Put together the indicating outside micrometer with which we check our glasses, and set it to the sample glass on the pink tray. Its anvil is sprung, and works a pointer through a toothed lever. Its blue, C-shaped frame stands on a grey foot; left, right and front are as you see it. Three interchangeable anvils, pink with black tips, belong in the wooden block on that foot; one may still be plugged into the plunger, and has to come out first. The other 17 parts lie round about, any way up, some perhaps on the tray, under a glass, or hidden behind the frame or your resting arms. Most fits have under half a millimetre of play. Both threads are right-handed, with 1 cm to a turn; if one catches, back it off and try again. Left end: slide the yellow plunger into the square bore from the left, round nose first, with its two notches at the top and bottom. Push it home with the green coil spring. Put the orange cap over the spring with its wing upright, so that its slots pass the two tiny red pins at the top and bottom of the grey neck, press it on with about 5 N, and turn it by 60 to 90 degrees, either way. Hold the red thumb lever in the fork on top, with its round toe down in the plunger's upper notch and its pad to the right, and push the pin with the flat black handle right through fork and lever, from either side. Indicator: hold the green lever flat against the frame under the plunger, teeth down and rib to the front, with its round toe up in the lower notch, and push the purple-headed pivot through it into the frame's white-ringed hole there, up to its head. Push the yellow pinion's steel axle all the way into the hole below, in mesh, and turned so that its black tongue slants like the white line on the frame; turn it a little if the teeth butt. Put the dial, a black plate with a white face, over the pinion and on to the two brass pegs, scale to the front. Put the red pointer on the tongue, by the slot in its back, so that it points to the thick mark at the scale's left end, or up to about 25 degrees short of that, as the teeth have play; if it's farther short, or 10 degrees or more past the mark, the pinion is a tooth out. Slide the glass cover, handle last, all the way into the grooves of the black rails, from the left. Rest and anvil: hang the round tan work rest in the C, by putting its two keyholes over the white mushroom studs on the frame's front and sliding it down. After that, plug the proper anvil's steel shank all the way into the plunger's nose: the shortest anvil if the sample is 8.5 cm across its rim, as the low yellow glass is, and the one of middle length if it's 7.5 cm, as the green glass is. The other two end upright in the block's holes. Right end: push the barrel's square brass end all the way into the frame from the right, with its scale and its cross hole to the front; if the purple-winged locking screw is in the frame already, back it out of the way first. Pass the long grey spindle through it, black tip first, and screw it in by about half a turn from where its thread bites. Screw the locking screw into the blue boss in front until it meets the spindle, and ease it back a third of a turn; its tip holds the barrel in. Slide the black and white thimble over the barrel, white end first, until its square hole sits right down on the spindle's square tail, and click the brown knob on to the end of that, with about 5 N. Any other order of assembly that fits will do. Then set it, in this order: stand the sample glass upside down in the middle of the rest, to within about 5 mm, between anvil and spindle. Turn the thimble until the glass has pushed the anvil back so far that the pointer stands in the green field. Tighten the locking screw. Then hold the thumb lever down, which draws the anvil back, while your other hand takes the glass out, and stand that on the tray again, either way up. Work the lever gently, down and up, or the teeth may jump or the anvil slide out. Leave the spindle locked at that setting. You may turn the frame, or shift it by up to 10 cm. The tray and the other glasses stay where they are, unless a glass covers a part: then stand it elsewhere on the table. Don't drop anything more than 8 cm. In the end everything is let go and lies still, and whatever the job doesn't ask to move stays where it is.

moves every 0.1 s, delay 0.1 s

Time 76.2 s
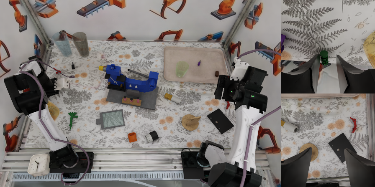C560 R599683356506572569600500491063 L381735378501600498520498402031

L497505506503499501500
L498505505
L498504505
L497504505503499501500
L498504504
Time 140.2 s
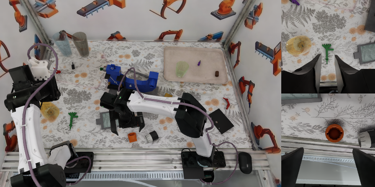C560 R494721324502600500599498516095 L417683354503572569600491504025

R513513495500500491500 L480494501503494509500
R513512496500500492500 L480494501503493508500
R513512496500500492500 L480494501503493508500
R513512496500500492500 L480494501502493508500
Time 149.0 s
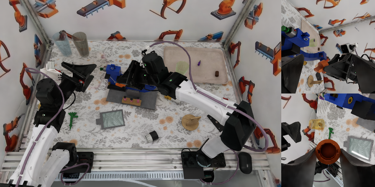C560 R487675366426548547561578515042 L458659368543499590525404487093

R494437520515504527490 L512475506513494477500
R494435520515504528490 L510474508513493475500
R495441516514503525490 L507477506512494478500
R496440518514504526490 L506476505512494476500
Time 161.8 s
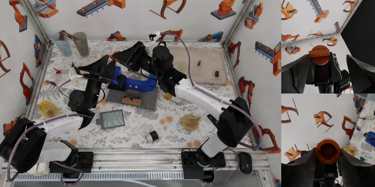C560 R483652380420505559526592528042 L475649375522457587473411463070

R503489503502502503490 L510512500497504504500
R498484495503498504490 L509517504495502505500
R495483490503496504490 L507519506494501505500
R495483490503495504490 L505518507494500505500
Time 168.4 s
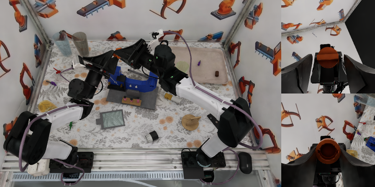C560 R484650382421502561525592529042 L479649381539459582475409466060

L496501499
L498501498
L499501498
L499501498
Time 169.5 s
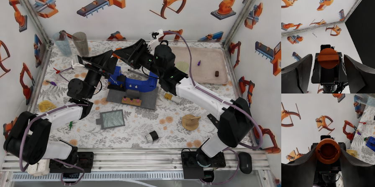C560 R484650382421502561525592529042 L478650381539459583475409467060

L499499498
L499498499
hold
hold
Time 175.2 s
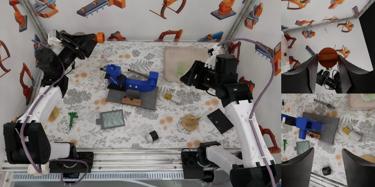C560 R558672365464560571589545507054 L459639393555478580493403478037

R550517481497501478500 L489510500
R550517480497502478500 L489511499500503500490
R549517480496502478500 L489510498
R549517481496502478500 L488510498
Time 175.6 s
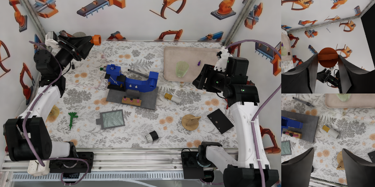C560 R575675363479566573596527503054 L454644394556479580494403478037

R535516482496501483500 L493506498
R535517482495501483500 L493506497500502500490
R538519482495502482500 L492506496
R547523481494504480500 L488509496499502500490
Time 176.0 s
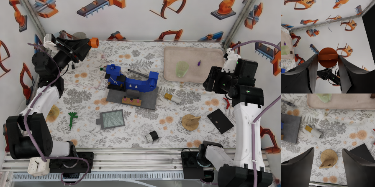C560 R585676363490566574599515500054 L452647394557479579495403478037

R535522482494503484500 L491508497
R526521482493504490500 L490511497
R520520482493505494500 L488514495499503500490
R516518483494505496500 L483518493498502500490
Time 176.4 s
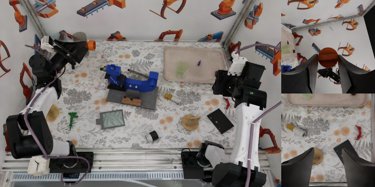C560 R595679361501569573600503495054 L448650393558480579496402479037

R510517485495503497500 L482519492498502500490
R504514487495501497500 L484518489498503500490
R503512487496501498500 L485518489498504500490
R503511488496501498500 L485518488498504500490
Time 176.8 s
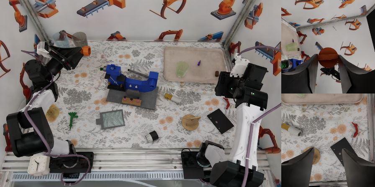C560 R597680360504570571600502492054 L442657391558483579497402481037

R503511488496501498500 L485518487498504501490
R502510490496501498500 L486518486498504501490
R501508492497501499500 L486518485498504501490
R500506494497500499500 L487519484497503500490
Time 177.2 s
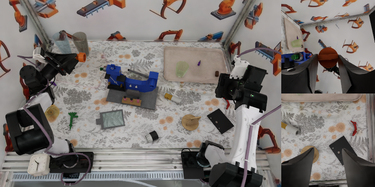C560 R598682358506570571600500492054 L436663388560485579498401483037

R500504495 L488519483496503500490
R500502497 L490519481496503500490
R499501499 L490518481496503500490
L491520480496503500490
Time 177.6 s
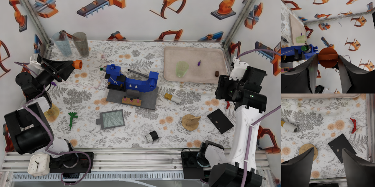C560 R598683357506572569600499492054 L431670383561488578500401486037

L492520480496504500490
L493522481496504500490
L494523482496503500490
L495524489496502500490
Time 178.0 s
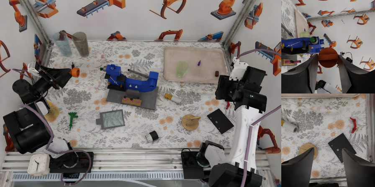C560 R598683356506572569600499492054 L428676377562491578500401489037

L496525495496500499490
L501522506496499498490
L504519513496498497490
L509512520497498498490
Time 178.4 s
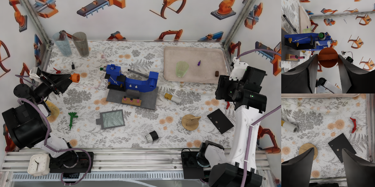C560 R598683356506572569600499492054 L427683376563494578498400494037

L514507524
L515502527499498500490
L514500530499497500490
L514500531499496500490
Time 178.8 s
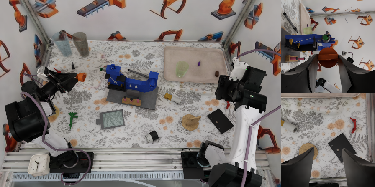C560 R598683356506572569600499492054 L433687380565495576497400496037

L515502530497496499490
L516504529496496499490
L515503527495496500490
L510503523496495500490
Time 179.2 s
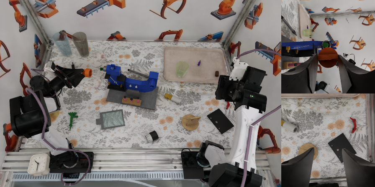C560 R598683356506572569600499492054 L440687387566495575497400496037

L509503519496496500490
L508503516496497500490
L509502515497498500490
L508501514497499500490
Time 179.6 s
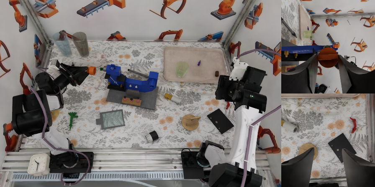C560 R598683356506572569600499492054 L443687390565496576498400497037

L507501513497499500490
L507501513497499500490
L508501512
L508501512
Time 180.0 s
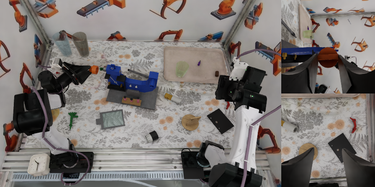C560 R598683356506572569600499492054 L446687391566497575498400497037

L505501511497498500490
L501501510
L500501509
L500500509
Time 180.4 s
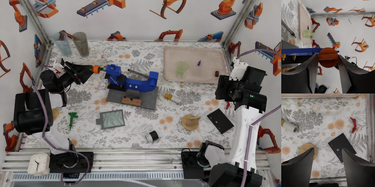C560 R598683356506572569600499492054 L448688392566497575498400498037

L500500509
L500500508
L500500507
L500502504
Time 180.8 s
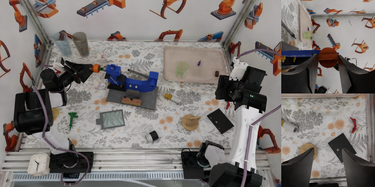C560 R598683356506572569600499492054 L448687393565498576499400499037

L500502502
hold
hold
hold
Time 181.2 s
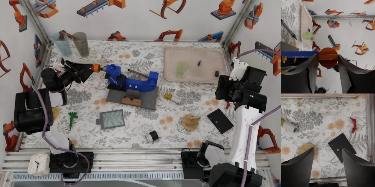C560 R598683356506572569600499492054 L448688394564499576498400501037

hold
L502497501502501500490
L502496502503500500490
L506497502
L508497501
L507496500503500500490
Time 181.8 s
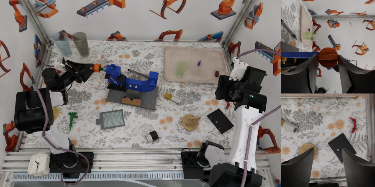C560 R598683356506572569600499492054 L449689395565500576498400501037

L506495499503500500490
L506495498503500500490
L507495497503500500490
L508495496
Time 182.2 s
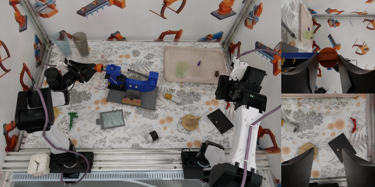C560 R598683356506572569600499492054 L451689395565500576498400501037

L506495496503500500490
L503496496503499500490
L501495496503499500490
L500495496503499500490
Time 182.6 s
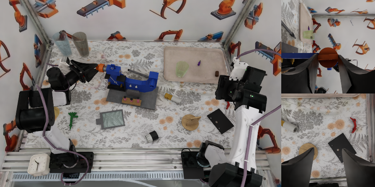C560 R598683356506572569600499492054 L453689395566500575498400501037

L500495495503500500490
L500495495503500500490
L500496495
L500496495
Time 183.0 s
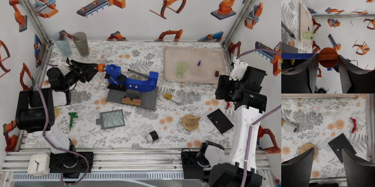C560 R598683356506572569600499491054 L453689395565500576499400501037

L500495496
L500495498
L500495498
L500496499
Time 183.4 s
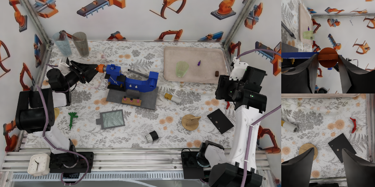C560 R598683356506572569600499491054 L453688394565499576499400499037

hold
hold
hold
hold
